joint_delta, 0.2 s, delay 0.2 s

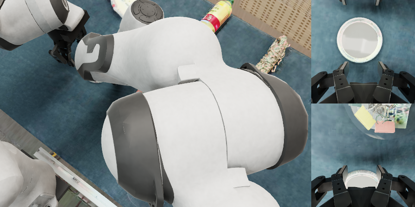R joints 36 35 14 -115 16 158 68, 399 254 40, -6 28 -96, -99 -16 1, 56. L joints -11 11 33 -151 -40 151 93, 368 391 48, 3 -23 -97, -98 -18 1, 56. Camera 55 -116 902, 34 24 -91, 58 -82 0

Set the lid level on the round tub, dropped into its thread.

R507531496523491510499499 L523560466529434520557501
